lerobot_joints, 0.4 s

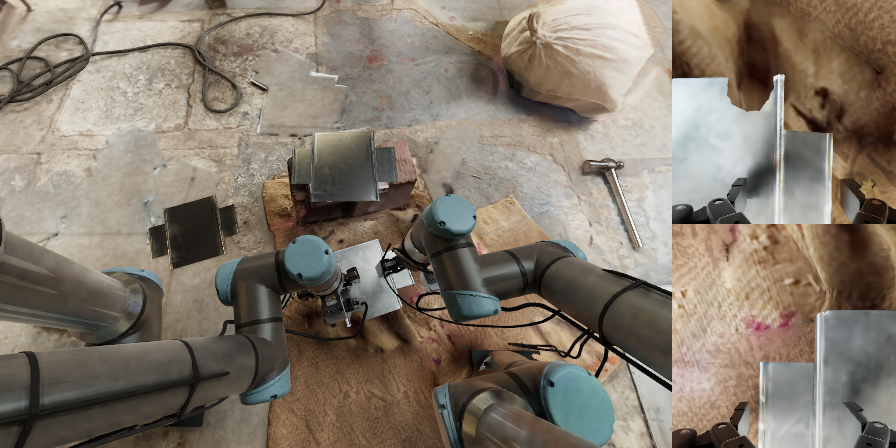R joints 102 -95 147 -141 -84 -6, 259 -151 33, -4 9 -100, -31 95 10, 78. L joints 12 -82 141 -155 -90 -96, 210 15 22, 3 -10 -100, -31 95 -10, 78. Camera 75 -1 780, 38 1 -93, 1 -100 -1
{"right_j1.pos": 102.3, "right_j2.pos": -95.2, "right_j3.pos": 146.8, "right_j4.pos": -140.8, "right_j5.pos": -84.4, "right_j6.pos": -5.6, "right_grip.pos": 89, "left_j1.pos": 11.7, "left_j2.pos": -81.8, "left_j3.pos": 140.7, "left_j4.pos": -154.6, "left_j5.pos": -89.6, "left_j6.pos": -96.4, "left_grip.pos": 89}

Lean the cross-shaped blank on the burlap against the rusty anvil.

{"right_j1.pos": 102.3, "right_j2.pos": -94.3, "right_j3.pos": 147.1, "right_j4.pos": -141.9, "right_j5.pos": -84.4, "right_j6.pos": -5.6, "right_grip.pos": 89, "left_j1.pos": 11.7, "left_j2.pos": -81.6, "left_j3.pos": 140.7, "left_j4.pos": -154.9, "left_j5.pos": -89.6, "left_j6.pos": -96.4, "left_grip.pos": 89}
